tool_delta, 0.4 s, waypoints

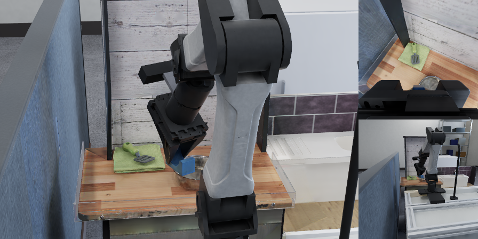R -7 519 969, -31 82 47, 84 1 54, 27. Camera 582, 0 41 91, 100 0 0

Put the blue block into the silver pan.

R504520493504501496473
